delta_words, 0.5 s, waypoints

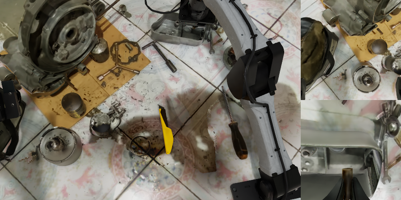R 140 777 527, 5 98 17, 99 -3 -14, 9. L -314 548 194, -8 88 47, 99 0 17, 98. Camera 862, 0 94 33, 100 0 0

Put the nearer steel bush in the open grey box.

R left 4 down 54 near 2 tipnear 4 cw 1 tipleft 2 close 9 L right 0 open 1
